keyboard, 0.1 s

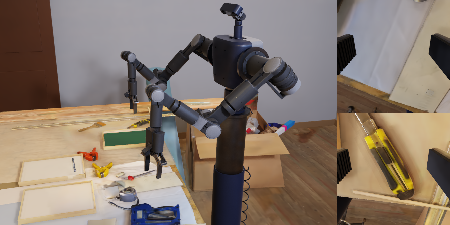R -219 772 2140, 1 100 -1, -34 2 94, 74. L -67 760 1338, -7 99 -8, -63 2 78, 74. Camera 868, 0 34 94, 100 0 0

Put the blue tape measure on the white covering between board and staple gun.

L> a23 f10 s2 e3 j2
